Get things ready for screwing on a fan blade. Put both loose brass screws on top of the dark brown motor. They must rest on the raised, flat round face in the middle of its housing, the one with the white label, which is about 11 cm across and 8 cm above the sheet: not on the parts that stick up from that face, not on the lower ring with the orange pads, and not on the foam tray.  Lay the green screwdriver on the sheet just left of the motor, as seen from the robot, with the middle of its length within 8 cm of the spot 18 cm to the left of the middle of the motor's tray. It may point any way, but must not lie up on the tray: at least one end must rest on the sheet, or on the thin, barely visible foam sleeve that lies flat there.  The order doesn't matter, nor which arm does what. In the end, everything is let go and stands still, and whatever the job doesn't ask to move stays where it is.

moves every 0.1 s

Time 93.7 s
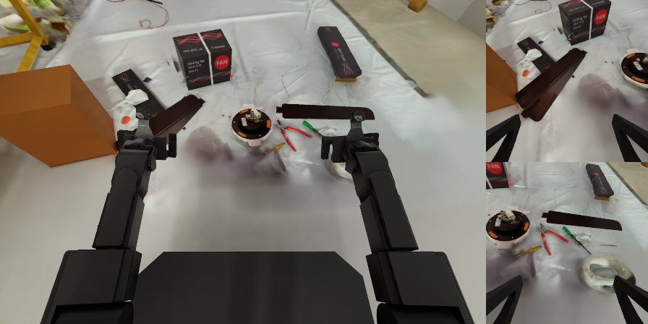C560 R579633351508556582599486500099e585607234 L439632352488553584599516504099e436607234

B520506495
B520506495
B519506494
B519507494
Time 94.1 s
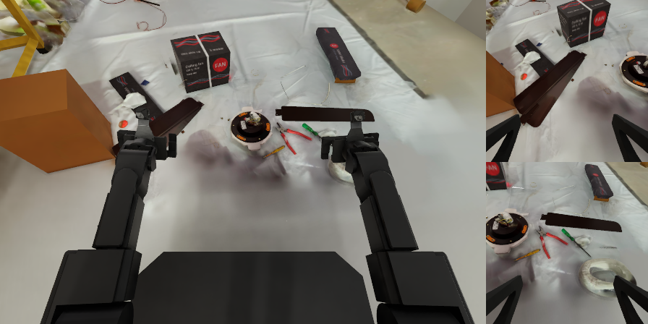C560 R579633351508556582599486500099e585607234 L439632352488553584599516504099e436607234

B519507494
B519507494
B519506494
B520506495
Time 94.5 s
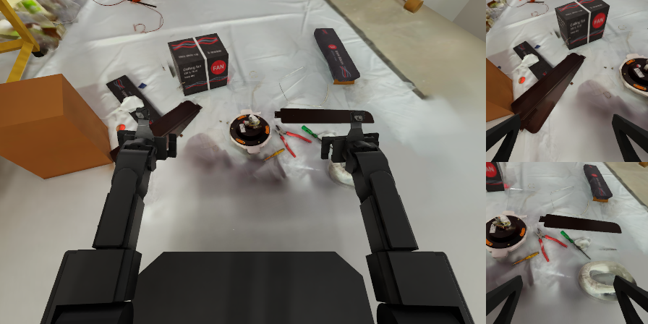C560 R579633351508556582599486500099e585607234 L439632352488553584599516504099e436607234

B520506495
B520506495
B519507494
B519507494
